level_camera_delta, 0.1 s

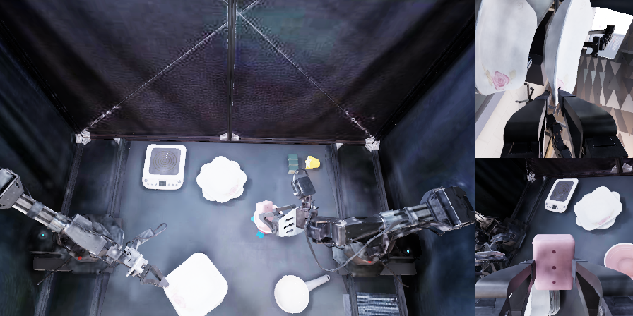R 109 893 258, -68 62 38, 73 55 40, 35. L -175 1056 93, 84 34 -41, 36 -93 -3, 7. Camera 1243, 3 90 43, 100 -3 0

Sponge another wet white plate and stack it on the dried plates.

R498506502499501498465 L499503498501501502493
